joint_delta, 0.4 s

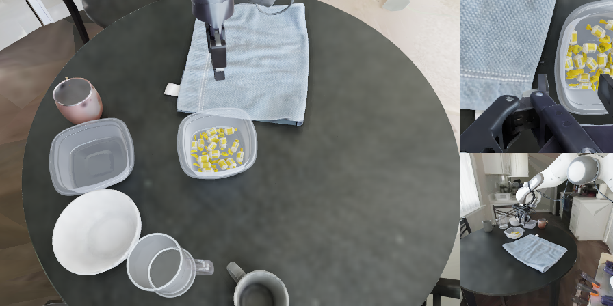R joints -2 42 -11 -83 18 137 63, 772 -128 161, 23 3 -97, 97 11 24, 48. Camera 1219 -107 655, -45 0 -89, 1 100 0

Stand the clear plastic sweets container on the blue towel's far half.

R485627509589523552498499
